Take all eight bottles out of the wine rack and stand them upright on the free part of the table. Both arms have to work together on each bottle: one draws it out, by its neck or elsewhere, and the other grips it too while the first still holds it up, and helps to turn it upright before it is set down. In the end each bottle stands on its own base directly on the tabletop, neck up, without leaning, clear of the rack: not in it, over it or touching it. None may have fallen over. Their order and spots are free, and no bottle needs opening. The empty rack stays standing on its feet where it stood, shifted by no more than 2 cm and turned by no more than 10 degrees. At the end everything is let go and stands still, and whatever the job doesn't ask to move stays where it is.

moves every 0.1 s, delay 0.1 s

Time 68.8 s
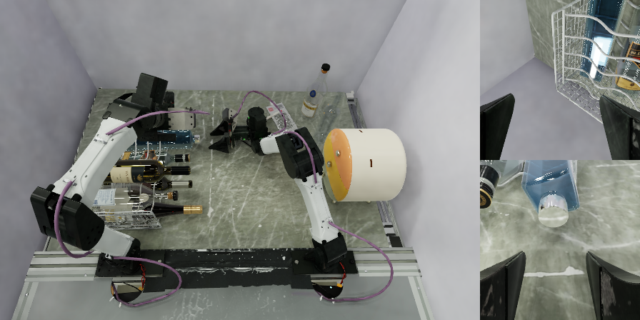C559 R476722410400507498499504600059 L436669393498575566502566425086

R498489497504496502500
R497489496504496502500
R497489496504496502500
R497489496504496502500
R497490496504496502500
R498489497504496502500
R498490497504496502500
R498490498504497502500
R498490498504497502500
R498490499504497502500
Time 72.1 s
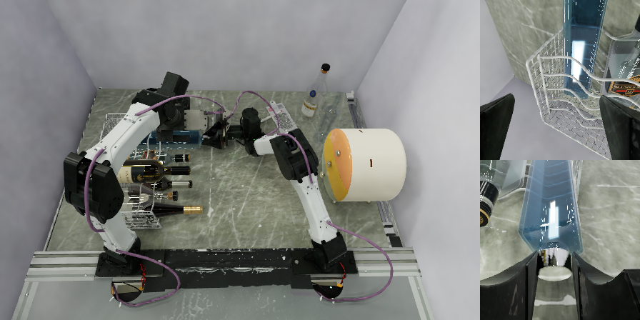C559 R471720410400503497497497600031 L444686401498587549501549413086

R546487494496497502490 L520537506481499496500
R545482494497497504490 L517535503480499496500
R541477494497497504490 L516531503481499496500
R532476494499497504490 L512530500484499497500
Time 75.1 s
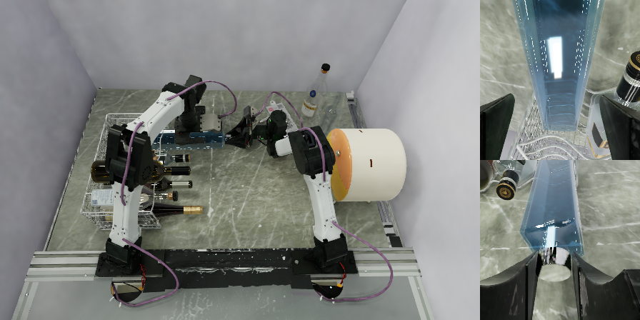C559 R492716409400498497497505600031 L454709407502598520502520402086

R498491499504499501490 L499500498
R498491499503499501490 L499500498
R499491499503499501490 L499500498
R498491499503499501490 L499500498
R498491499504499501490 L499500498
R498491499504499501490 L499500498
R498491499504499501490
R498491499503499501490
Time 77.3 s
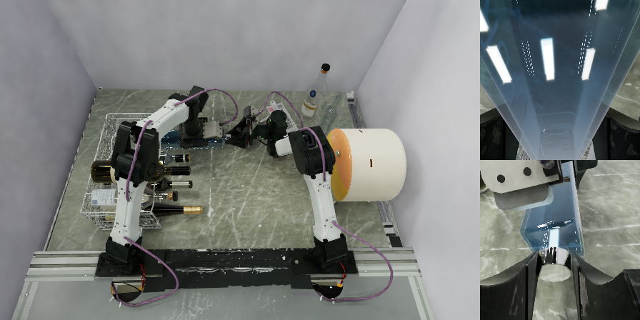C559 R492716409400497497497504600031 L455724409504598518504518402060

R507491498500499500490 L506493503503501500460
R515488498499499500490 L513481505504501500460
R527484496498498499490 L526474506505501498490
R537482495497498499490 L535468508507500498490
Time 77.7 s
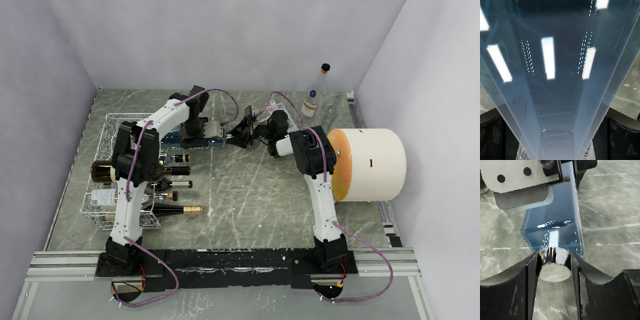C559 R495714409400497498498505600031 L458722409505598517503517402060

R538485494497498499490 L536467508508500498490
R536479491495498497490 L536461508508501492490
R531472488493498496490 L535455507508501487490
R526465487492499496490 L533450507508503482490
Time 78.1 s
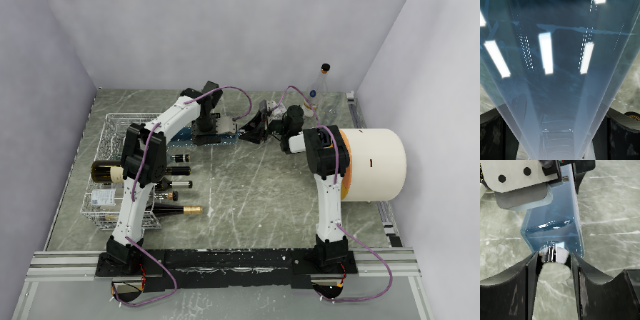C559 R507705408400498499499505600031 L471716408512597519504518402060

R522461486493499496490 L533446509509503479490
R518463485494498496490 L531444509511503478490
R514464484495497496490 L528440508512503477490
R510463483495497496490 L525439506512503477490
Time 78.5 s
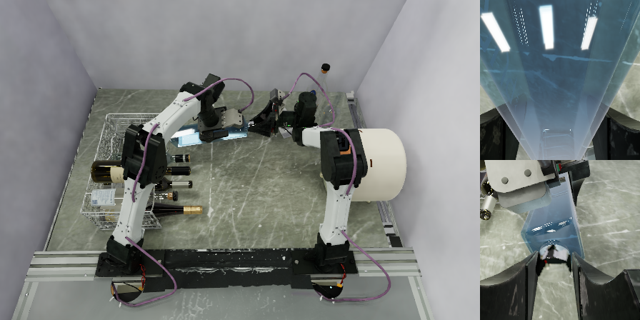C559 R514692407400502504504508600031 L480710407531594516505515401060

R507461484496497497490 L525438507512503475490
R504460484496497497490 L524439507512503474490
R502460484495497497490 L524441505511503471490
R500471487495497497490 L519448506510503475490
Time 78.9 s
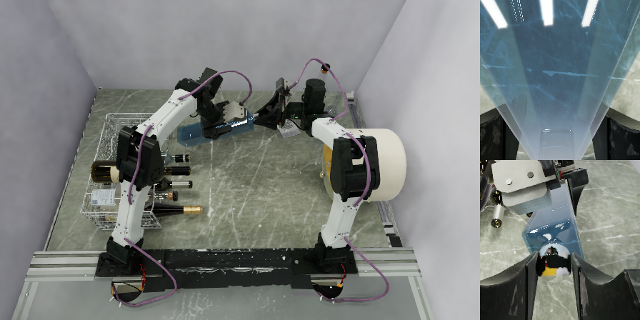C559 R517680405400505506506507600031 L486703406545588516506515401060

R498470486495497497490 L518447505510503474490
R495468485495498497490 L518445504510504473490
R494475486495497498490 L514449504510504476490
R491469485496497498490 L514444502510504474490
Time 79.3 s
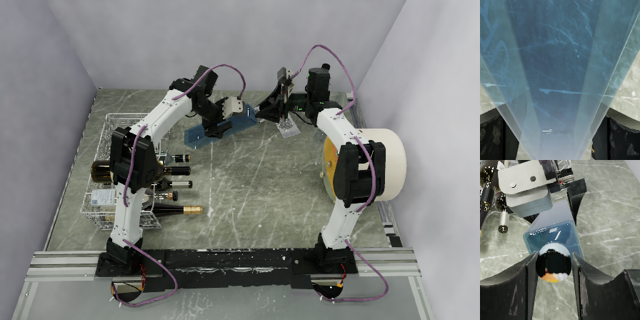C559 R517669403401510508509508599031 L490698404561578513508511401060

R488463484497497497490 L514441501511505471490
R489472486497497498490 L512445503511504475490
R487468485498497498490 L512443501511505473490
R486466484498498498490 L514442499511506471490
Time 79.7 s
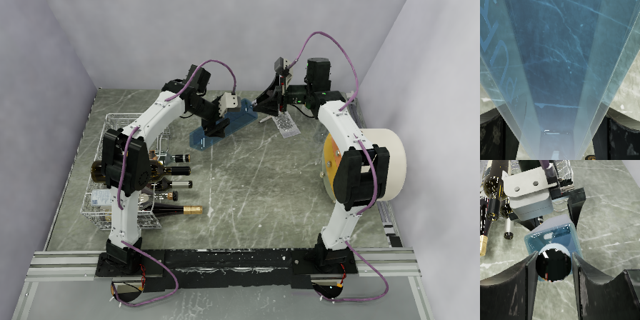C559 R514660401401513509510507599031 L493693402572568512508509401060

R481463483498498497490 L514441495510506467490
R478460482499498497490 L513438493511507465490
R477461481499498496490 L514437492511507464490
R477464481499499496490 L515438491511508464490
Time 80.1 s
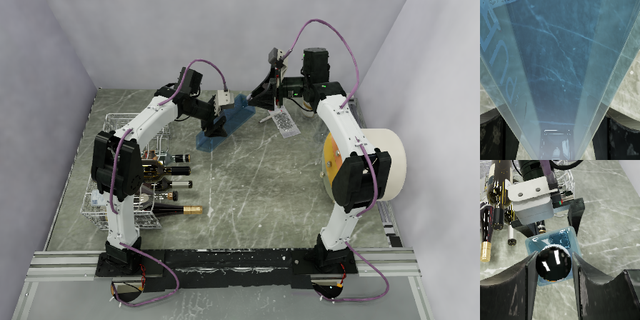C559 R510652399402516511512506599031 L495689400584553511509506401060

R478470482498499496490 L515441490512509465490
R479477483498499497490 L513444490512508468490
R481483484497499497490 L512448490512508470490
R483487486497498497490 L511449491512507473490
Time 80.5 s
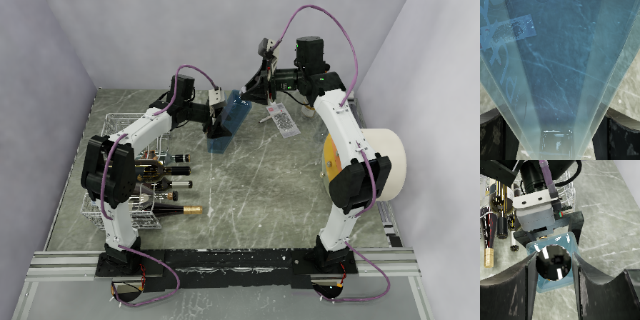C559 R504644396403521514515503599031 L498684397595531509508504400060

R485489486496498497490 L511449491513505474490
R487491486496497498490 L510449491513504476490
R489496488495496499490 L507454492513502481490
R492500489495496500490 L506457493512502484490
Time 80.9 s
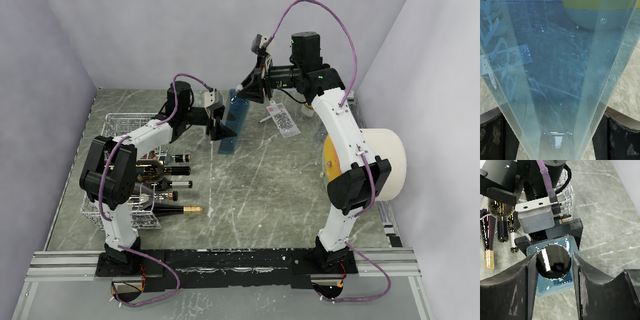C559 R502640394405525517518501598031 L502681395599513507506503400060

R493503490495496499490 L507459494512501486490
R494505489494496499490 L508461494512501486490
R495506489494496498490 L510461495513501486490
R495507489494496498490 L510462495513501486490
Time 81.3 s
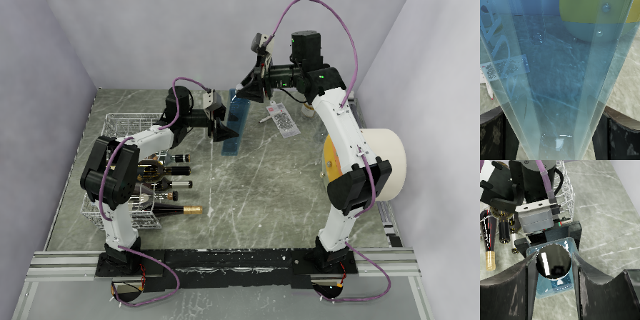C559 R501639394405525517518501598031 L504679394600506507507501400060

R495507490494496498490 L507462496513500488490
R494508490494496498490 L504463497514500490490
R494508490494496499490 L502463498514499491490
R494508491495496499490 L501464499514499492490
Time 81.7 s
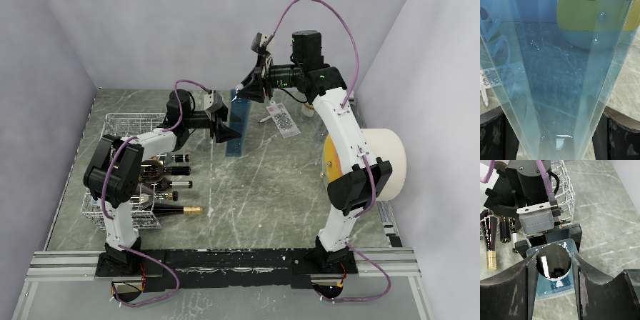C559 R502638393405525517518501598031 L506679393600502506506500400060

R493509491494496498490 L501464499514499492490
R493510492494496498490 L501466499514499492490
R493511492494496498490 L500466499514499493490
R493511492494496498490 L500466499514499493490
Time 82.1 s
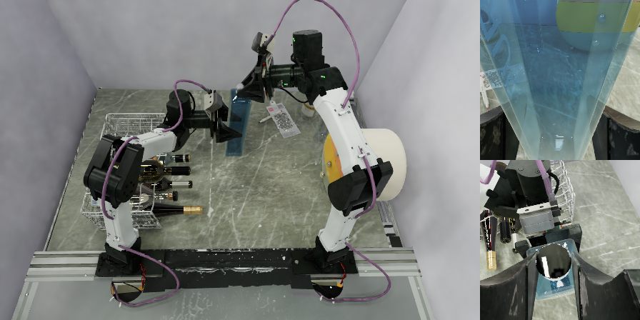C559 R502638393405525517518501598031 L506678393600501505505500400060

R493511492494496498490 L500466499514499493490
R493511492494496498490 L500466499514499493490
R493511492494496498490 L500466499514499493490
R493511492494496498490 L500466499514499493490
R494511493494496499490 L500466500513499493490
R494511494494496499490 L500468500513499493490
R494512495493496499490 L500470499512499493490
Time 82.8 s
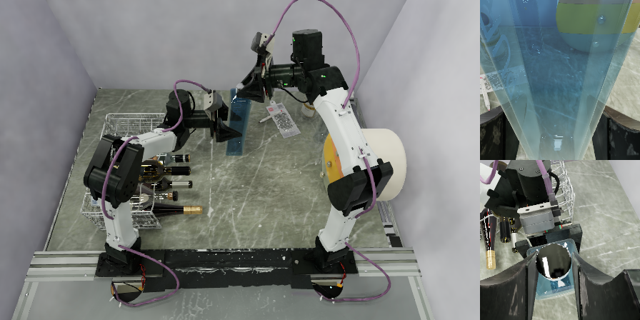C559 R502637393405525518518500598031 L506678393600500505505501400060

R494512495493496499490 L500470499512499493490
R495513495493496499490 L500470499512499494490
R495514496492497499490 L500472499511499494490
R495515496492497499490 L500473499511499495490
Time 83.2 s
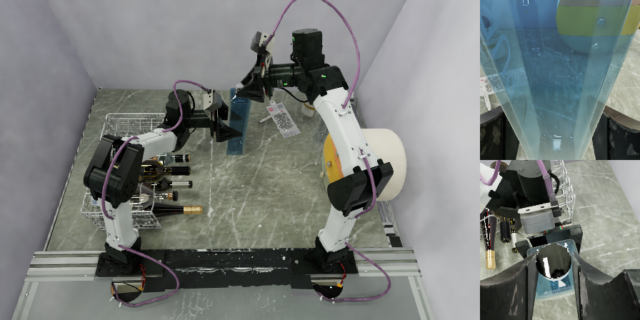C559 R501636392405525517517498598031 L506677393600499505505502400060

R495515496492497499490 L500472499511499495490
R495515496492497499490 L500473499511499495490
R495515497492497499490 L500473499511499495490
R495515497492497499490 L500473499511499495490
R496515497492497499490 L500472499511499495490
R496515497492497499490 L500472499511499495490
R495515497492497499490 L500473499511499495490
R495515497492497499490 L500473499511499495490
R495515497492497499490 L500473499511499495490
R500500500500500500490 L500500500500500500490
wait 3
R500500500500500500530 L500493501503500499490
R501500500500500500530 L500487501506500498490
R502500500500500500528 L500487501506500498490
R507500506502503499500 L500486502507499497490
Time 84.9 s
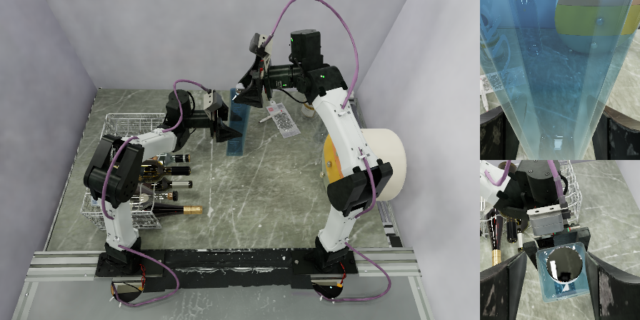C559 R500637390404525513514501599058 L506677392600500505505501400060

R523502505502505499500 L500486502507499497490
R537503500502505499500 L500486502507499497490
R547505496502505499500 L500486502507499497490
R552508488502508499500 L491487509507498498490
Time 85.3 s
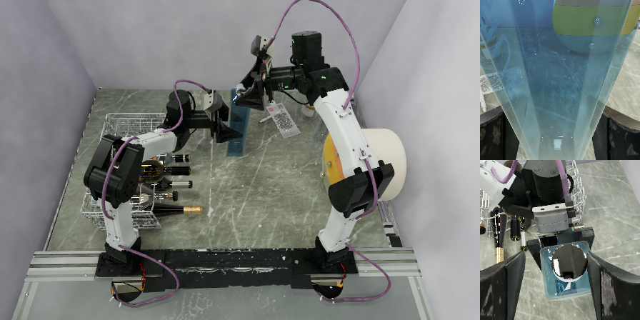C559 R505637388404524512512501599060 L507677391600500503503500400060

R549512483502510499500 L482488516507497498490
R537513487503509499500 L481488517507497498490
R532512491505511499500 L474488522508494498490
R529514496506512499500 L470488524508492498490
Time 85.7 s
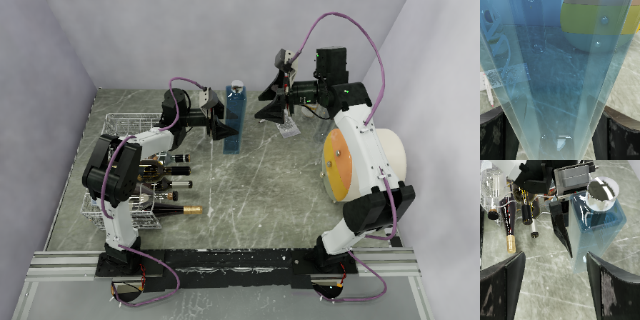C559 R515639378404524514515503599060 L502677395600500508508499400060

R530520497504514499500 L469488524508492498490
R531520493505516499500 L468487525509489498490
R530519490506517499500 L470487524509486498490
R528520490505517499500 L475487521510486498490
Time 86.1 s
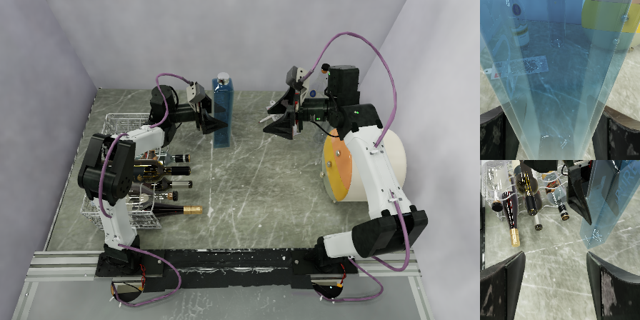C559 R521645368405522520521503598060 L491677404598499519519500402060

R527521491505517499500 L478487518510484498490
R527525493504518499500 L479483517511483498490
R526529494502518498500 L480478517512483497490
R525530492502519498500 L480473517514482497490
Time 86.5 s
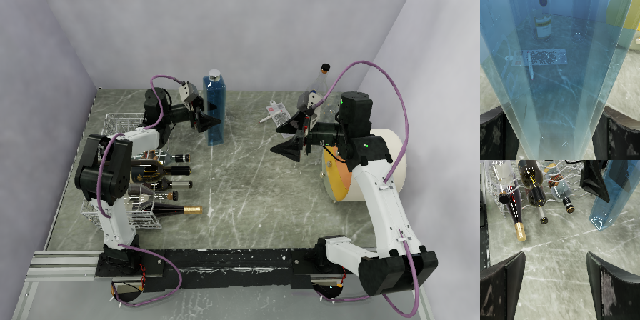C559 R526651357406520526527501596060 L486679408594500533533498406060

R523528491502519498500 L480471518515481497490
R523530491502519498500 L481471516515481497490
R522530490501519498500 L482470516515481497490
R521531491501519498500 L482469516515481497490
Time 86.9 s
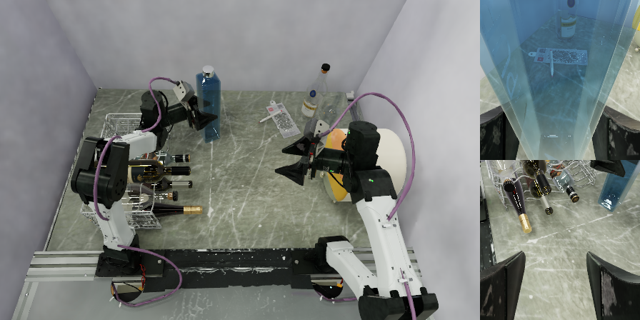C559 R530657345408518533534499594060 L481679412588498548548499412060

R520532491499518498500 L482468515515481497490
R517525502498516498500 L481466515516478497490
R515518513497515498500 L481463515517476496490
R513515522495513498500 L482460516518474496490
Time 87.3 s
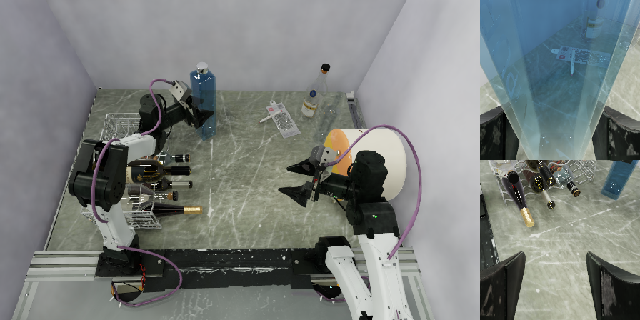C559 R531661336409516538538495592060 L476679417577498564564499423060

R512515524495513498500 L483458516519473495490
R512513523496513498500 L484456514519473495490
R512513523496512497500 L484455513519473495490
R512513523497512497500 L482453513518472495490
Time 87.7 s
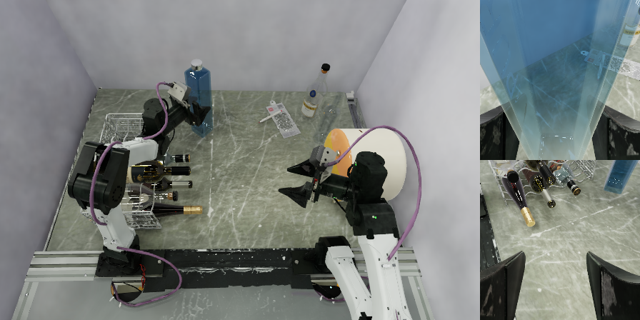C559 R532661337409516539539497592060 L473680421559498580580498440060

R512512523497512497500 L481452512519471494490
R512512523497512497500 L480452511518471494490
R512512523497512497500 L481453510518471494490
R512512523497512497500 L481456510517471494490
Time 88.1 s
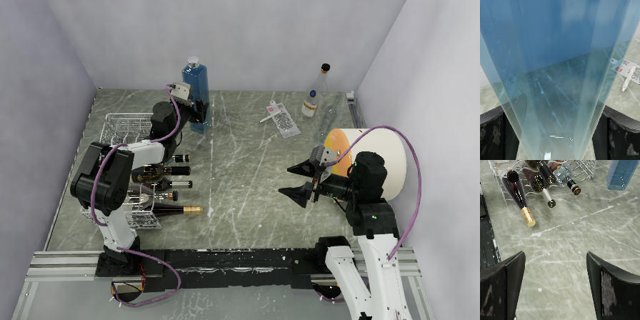C559 R532662337409516539539497592060 L469680424538497593593498462060

R512512523497512497500 L481459511516471495490
R511511521498511497500 L482463512515471495490
R508508516499509498500 L483466513514471495490
R505502511501506499500 L485470515512471495490
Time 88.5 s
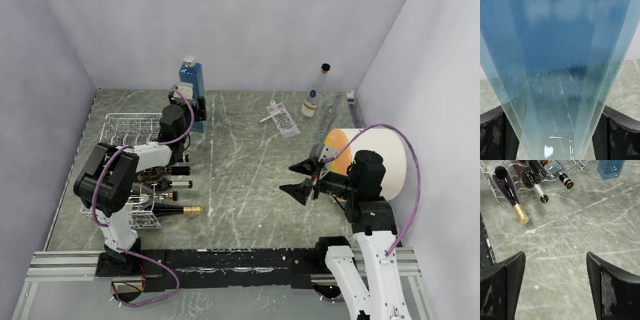C559 R534665341412520544545500589060 L465680426513497599599498487060

R504498507502504499500 L487471515512471495490
R503497506503503499500 L488473514511471496490
R503497506503503499500 L488476513510471496490
R503497506503503499500 L488481512508472497490
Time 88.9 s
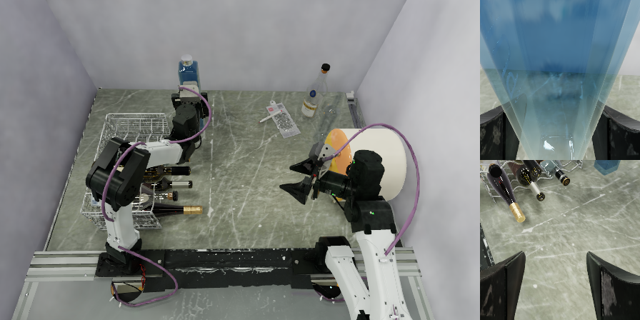C559 R534665341413520545546500589060 L463682429488496599599498512060

R503497506503503499500 L488485510506472497490
R502497505503503499500 L489490509505472498490
R502497505503503499500 L491494508503472499490
R502497505502502500500 L492506507501475501490
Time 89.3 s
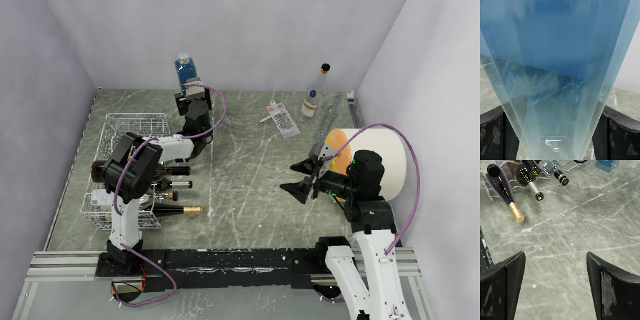C559 R534665342414520546547500588060 L459682432462495592592496538060

R502497504 L493517507500477501490
R501497503 L495521504500484502490
R501497502 L498520503501490502490
R500497502 L501514501502496501490
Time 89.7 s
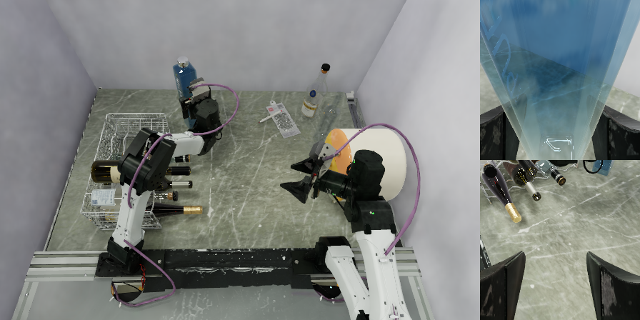C559 R535665342414520547548499588060 L457691433445497583583500555060

R500497502 L504507502504499500490
R500497502 L505505502505500499490
R500497501 L506510502504501500490
R500498502 L505519501500501502490
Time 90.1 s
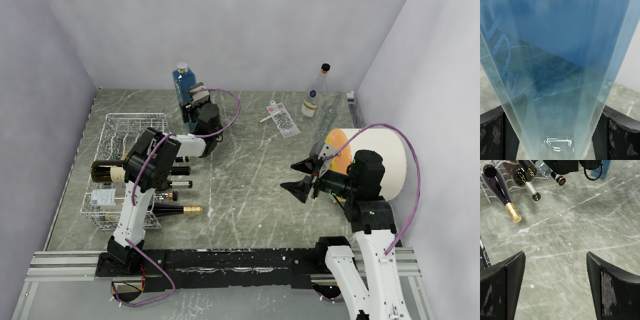C559 R535665342414520547548499588060 L456693433443495582582496557060

R500498502 L505524500497501504490
R500498502 L505520500496501505490
R500498501 L504522498494501506490
R500498501 L503527498492501507490
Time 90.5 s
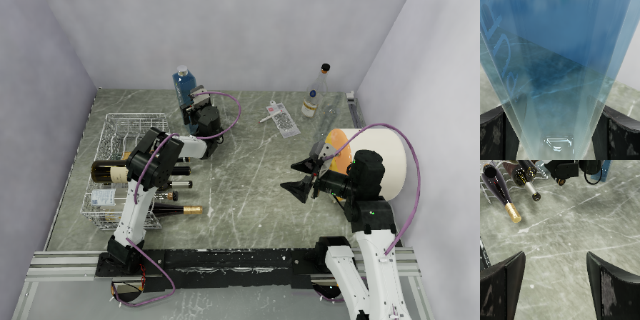C559 R535665342414520547548499588060 L456695433442495581581496558060

R500498501 L503530498491501508490
R500498501 L503530498490501508490
L502533497489501508490
L501536496488501509490
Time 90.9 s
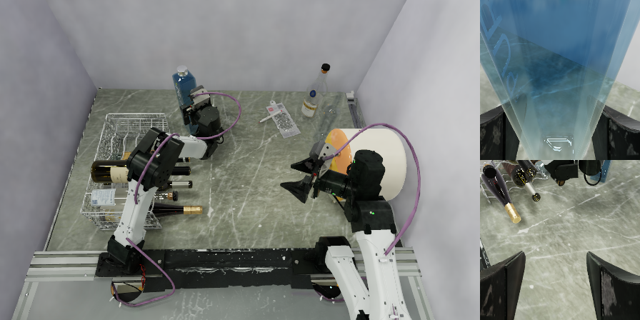C559 R535665342414520547548499588060 L456696433442495581581496558060

L501539496487501510490
L500542495486501511490
L500545495485500511490
L500545495485500511490
L500545495485501511490
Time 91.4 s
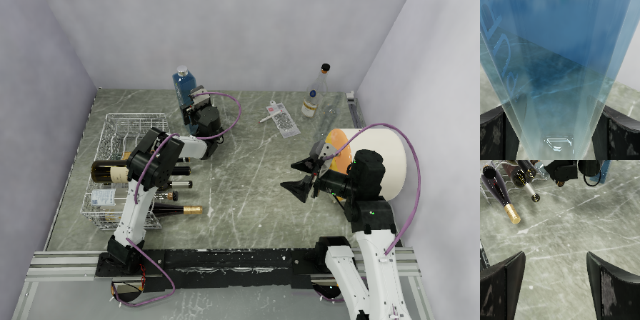C559 R535665342414520547548498588060 L456696433442495581581496558060

L501545495485501511490
L501545495485501511490
L501545495485501511490
L500545495485501511490
L500545495485501511490
L500545495485501511490
L501545495485501511490
L501545495485501511490
L500544495485501511490
